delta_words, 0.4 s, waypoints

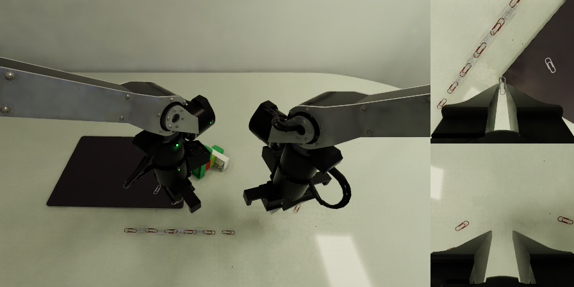R 135 412 209, 0 100 0, -96 0 -27, 27. L -81 417 236, -1 100 -1, -60 0 80, 9. Camera 469, 1 72 69, 100 -1 0

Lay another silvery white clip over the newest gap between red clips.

R right 42 down 8 away 13 cw 26 open 1 L right 52 down 1 near 36 tipaway 1 cw 16 tipright 1 close 7
